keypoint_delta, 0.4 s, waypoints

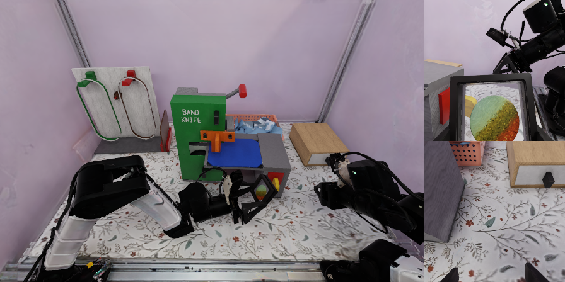R 351 517 386, -7 64 76, 100 0 9, 61. L 129 499 349, 97 -14 20, 18 -10 -98, 70. Camera 647, -1 64 77, 100 1 0

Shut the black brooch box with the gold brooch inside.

R500500500504500500495500500 L493492491501577507499571492
